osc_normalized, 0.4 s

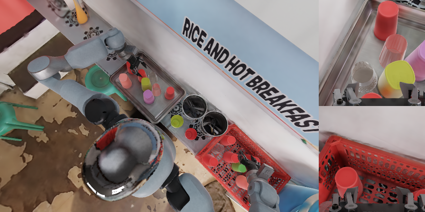R 354 -422 200, 53 12 -84, 28 -96 4, 61. L 319 351 168, 16 -43 -89, -94 -35 0, 67. Camera 67 -34 1142, 16 16 -98, 69 -73 -1

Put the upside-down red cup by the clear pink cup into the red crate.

[0.016, 0.690, -0.002, -0.014, 0.031, 0.464, -0.21, -0.074, 0.317, -0.043, -0.001, 0.005, 0.115, -0.33]
